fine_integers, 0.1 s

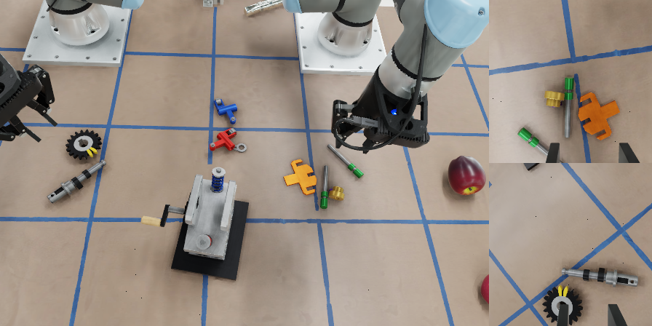R 483 -281 240, -9 18 -98, 76 -62 -18, 31. L 488 259 216, 0 -11 -99, -13 -99 10, 46. Camera 866 18 799, -50 6 -87, 2 100 6
48330,-28094,24007,-26632,-12538,47,3074,48824,25854,21568,30290,-2054,42,4579

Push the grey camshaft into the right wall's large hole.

50992,-31823,16332,-21803,-17567,-920,3112,49634,28719,11654,29553,-3686,279,4545
